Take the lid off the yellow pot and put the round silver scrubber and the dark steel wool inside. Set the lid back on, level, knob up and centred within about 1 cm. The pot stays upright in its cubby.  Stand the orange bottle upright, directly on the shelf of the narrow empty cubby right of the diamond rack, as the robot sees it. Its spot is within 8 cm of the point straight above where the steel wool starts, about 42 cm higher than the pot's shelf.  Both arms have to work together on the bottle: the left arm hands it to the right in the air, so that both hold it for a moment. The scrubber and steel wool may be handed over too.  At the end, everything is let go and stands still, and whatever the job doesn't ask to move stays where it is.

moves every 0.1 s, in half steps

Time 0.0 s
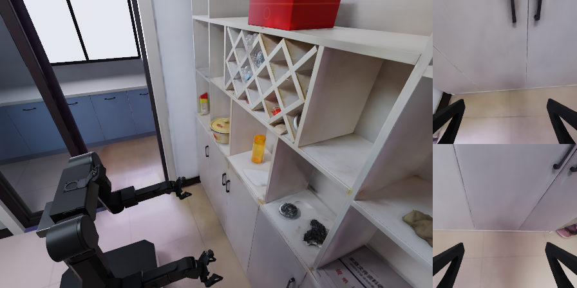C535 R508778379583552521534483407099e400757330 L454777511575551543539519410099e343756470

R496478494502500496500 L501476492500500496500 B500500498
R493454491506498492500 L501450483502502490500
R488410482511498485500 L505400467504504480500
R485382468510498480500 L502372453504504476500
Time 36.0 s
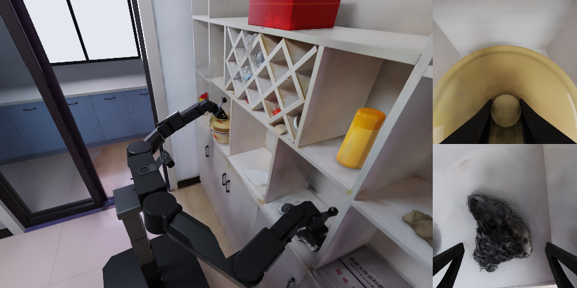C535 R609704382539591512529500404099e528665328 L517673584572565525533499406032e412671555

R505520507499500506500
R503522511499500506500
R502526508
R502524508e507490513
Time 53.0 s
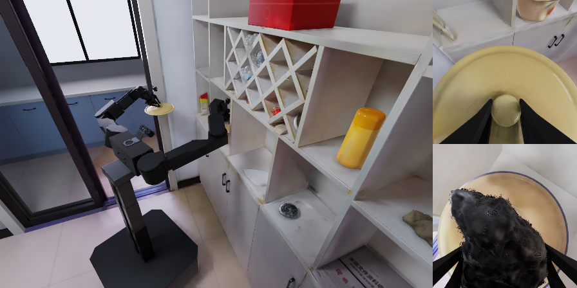C535 R516676581526585545585501448085e503643484 L392668621577564502503500400032e298668579

R503502500
hold
hold
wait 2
R498526504497500500490
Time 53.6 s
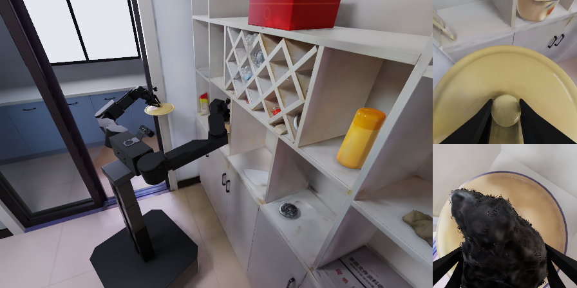C535 R516676581527585545585501447085e503644484 L392668621577564502503500400032e298668579

R500552508496500501490
R497582511491500505490
R494608511486498508490
R494608505484498509490
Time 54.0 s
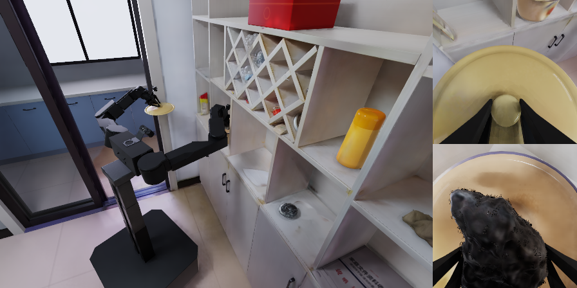C535 R516691583524588540585500448085e503650487 L392668621577564502503500400032e298668579

R496598501485500511490
R499580499490502507490
R497568500493502504490
R493554501
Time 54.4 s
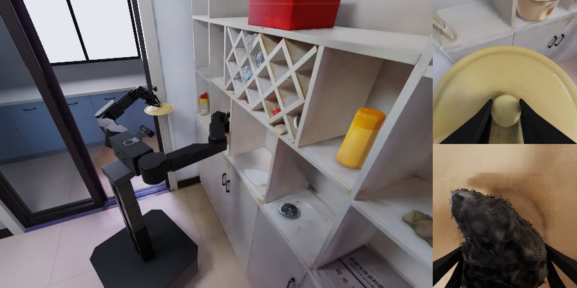C535 R517704583522591534585500447085e503656490 L392668621577564502503500400032e298668579

R494546503
R494530500499498501514
R496518498497498503512
R496508501499498501511
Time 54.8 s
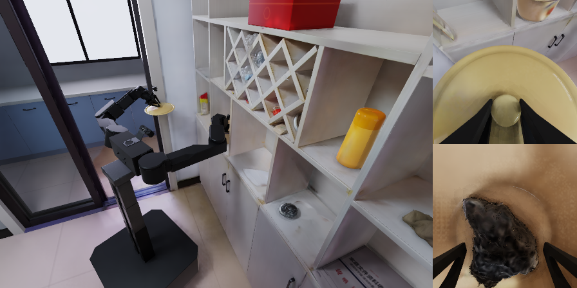C535 R516709583521592534585500447095e503659491 L392668621577564502503500400032e298668579

R497506500
R494506500
R493506501
R493506501
R494506500
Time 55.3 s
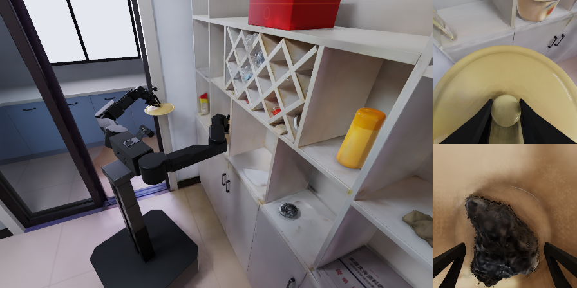C535 R517709583521592534585500447095e503659491 L392668621577564502503500400032e298668579

R496504501
hold
hold
hold
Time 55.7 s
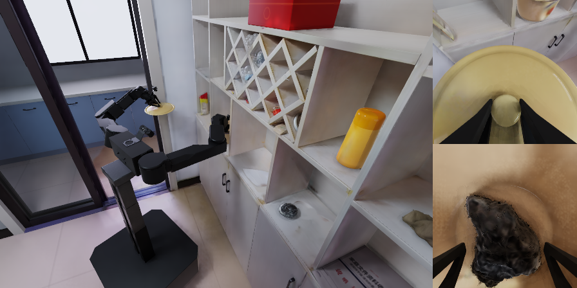C535 R516709583521592534585500447095e503659491 L392668621577564502503500400032e298668579

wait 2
R500474500503500500500
R500450500
R501412499507500496500
R503376503514500492500
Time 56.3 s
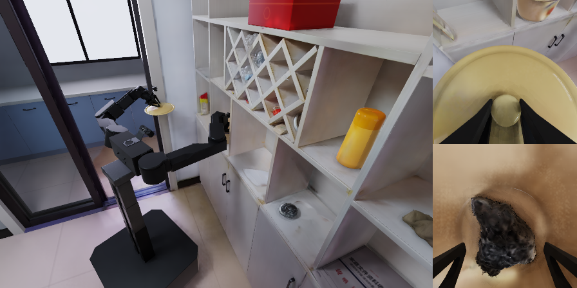C535 R516704583521592533585499447095e503656491 L392668621577564502503500400032e298668579

R490354493527494486500
R485352478536492480500
R457384439529478484500
R426412416519466491500
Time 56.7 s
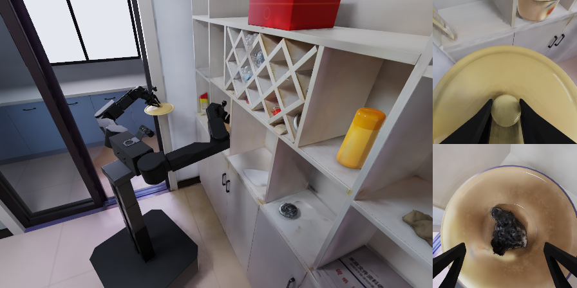C535 R509678578526581553589500455095e508647478 L391668621577564502503500400032e297668579

R413440393517460492500
R414450383517460492500
R448474366512472495500
R481490358507484496500e530530361
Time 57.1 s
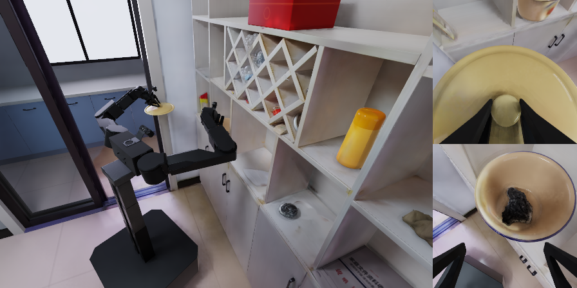C535 R497671555516575564597500475095e515649454 L391668621577564502503500400032e297668579

R516510358506492497500e522542349
R537526363504494499500
R548536363
R551530363
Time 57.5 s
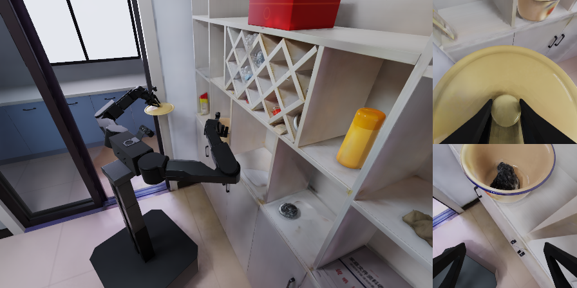C535 R503676532514574565598500479095e517655428 L391668621577564502503500400032e297668579

R550528365501500499500
R552530365
R555530365
R554532364501502501500
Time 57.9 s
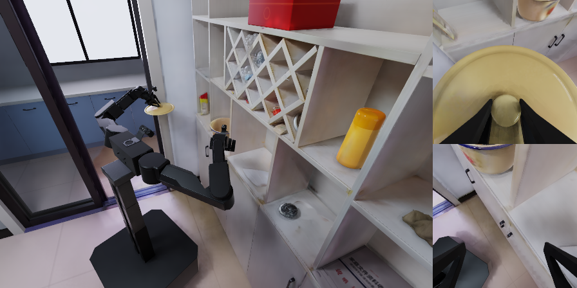C535 R513684503512574566599499484095e506660395 L391668621577564502503500400032e297668579

R554530364
R568530361499508501500
R571532361499510501500
R571538361500510503500
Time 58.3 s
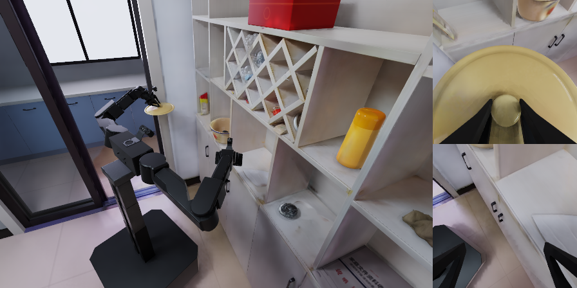C535 R521689482510573567599498487095e491659375 L391668621577564502503500400032e297668579

R573536357498510504500
R578532358497510503500e437464458
R584524358499520501505e443460468
R588520354497530500505
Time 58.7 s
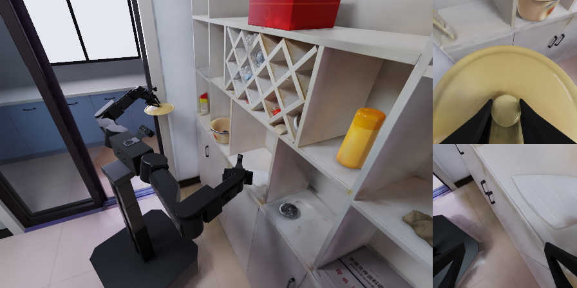C535 R533696454510574567599501484098e478652366 L391668621577564502503500400032e297668579

R590500358503540494500
R590508355501548499500
R585502359503548497500
R589496361503550497500
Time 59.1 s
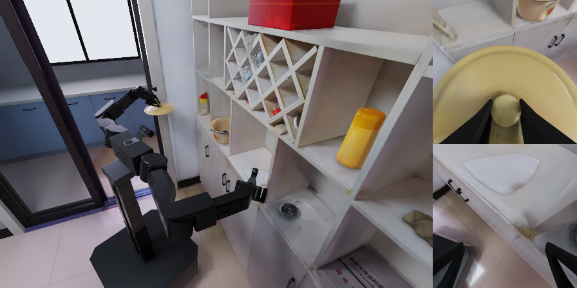C535 R550697430530572563590500457099e472650363 L391668621577564502503500400032e297668579

R600498381501556499500e496484501
R610496399501562499500e512488510
R604502442499558501500
R607494483501556499500
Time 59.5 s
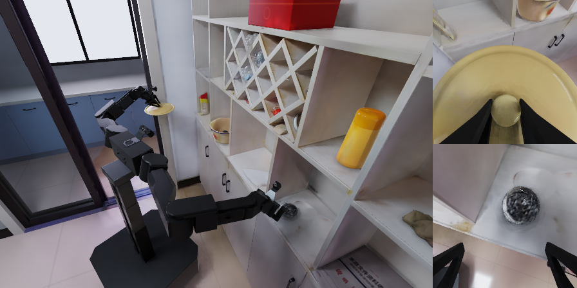C535 R572697411555572543562499421099e474649364 L392668621577564502503500400032e297668579

R588500519501542499500
R574500524501534499500
R553494508501526499500
R540492502501518499500
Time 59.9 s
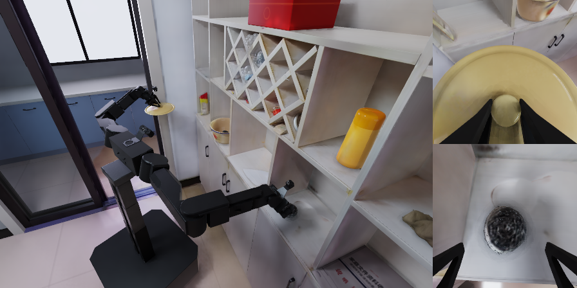C535 R584699415563572530543500410099e483653369 L392668621577564502503500400032e298668579

R520492492500512497500
R510490496
R503492494
R502492496
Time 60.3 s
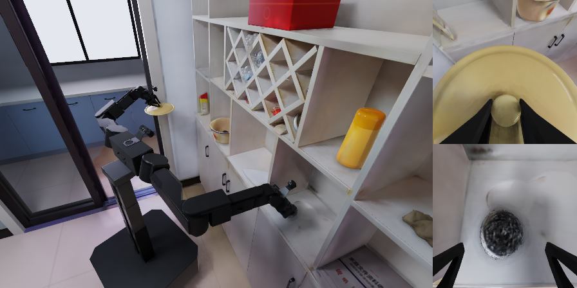C535 R586699414564572528540500408099e485653370 L392668621577564502503500400032e298668579

R502492496
R502492496
R502492496
R502496496
R500496497
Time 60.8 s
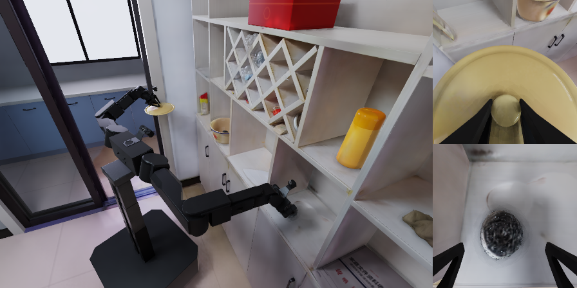C535 R586698414564572528540500408099e485654371 L392668621577564502503500400032e298668579

hold
R511518509500494500500
R520540519500488500500
R528560515498490504500
R522574515497490506500
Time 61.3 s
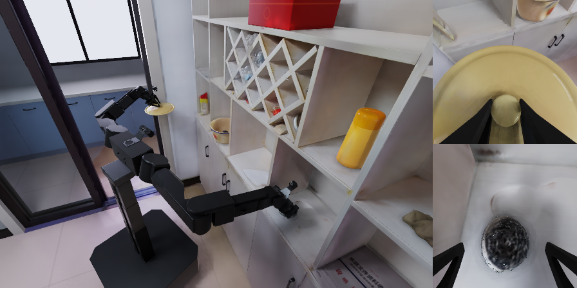C535 R590703418563570534547501412099e488655373 L392668621577564502503500400032e298668579

R520564506
R513558496496502504500
R510550499
R507548505
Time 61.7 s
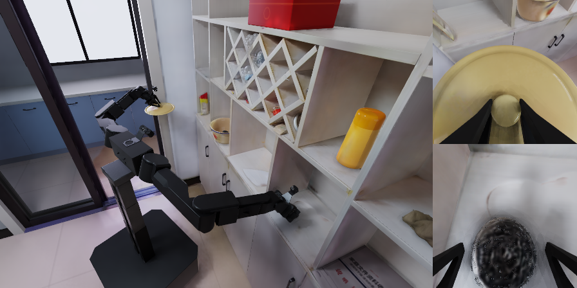C535 R593711419563570534547500412099e492657377 L392668621577564502503500400032e298668579

R503536503
R499524499
R497512497
R497512497
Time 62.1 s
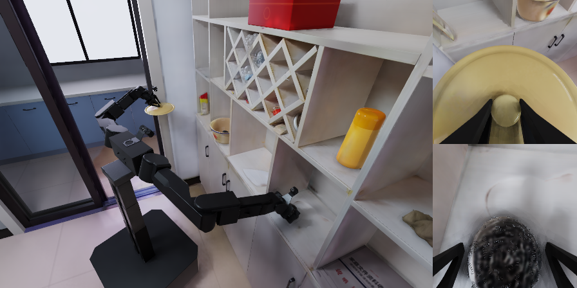C535 R593714419563571533548499412099e493657378 L392668621577564502503500400032e298668579

R497512497500500503460
R499510499500500503460
R500506500499500501465
R500504503500500500483
